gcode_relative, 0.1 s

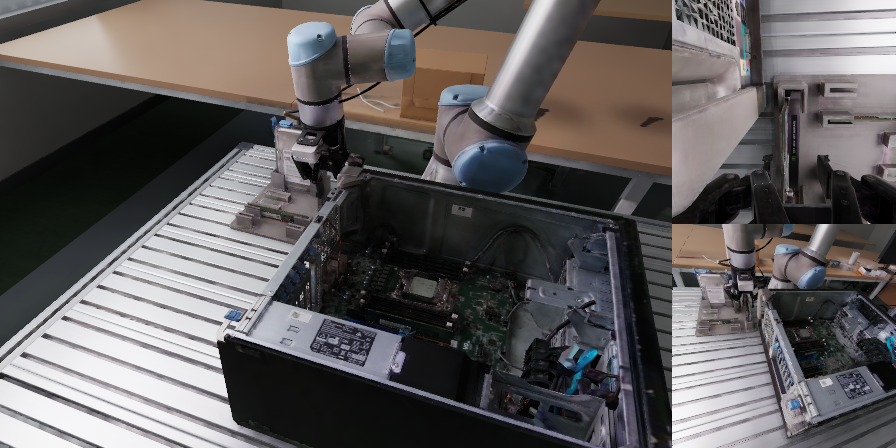R 189 -213 78, -15 5 -99, -2 -100 -5, 45. Camera 960 83 604, -76 -28 -59, -35 94 1

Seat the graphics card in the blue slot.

G91 G1 X-0.1 Y0.4 Z-0.8 A0.0 B0.0 C0.0 S44.8
